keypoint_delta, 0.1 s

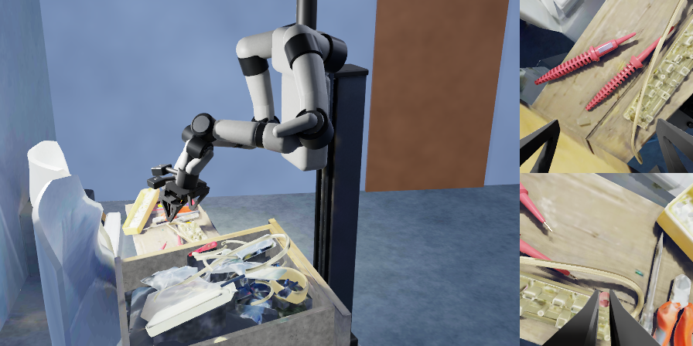R -269 757 1715, -26 94 -22, -66 -1 75, 9. L -214 664 1508, -22 96 14, 55 0 84, 89. Base. Camera 831, 0 34 94, 100 0 0

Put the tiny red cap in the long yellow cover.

R498502499497500506509501492 L500500500 B500500500
